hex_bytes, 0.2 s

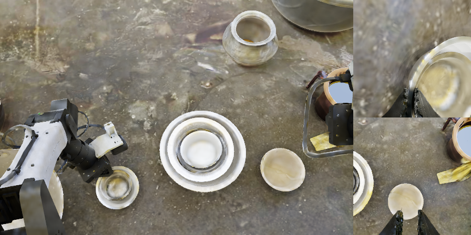R 296 517 233, -3 87 49, 100 1 4, 17. L -180 780 201, 39 91 -11, 54 -33 -77, 8. Camera 825, 0 91 42, 100 0 0

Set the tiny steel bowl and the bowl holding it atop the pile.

800800800800800800D4B89D86B6F380D81A7E3FFF
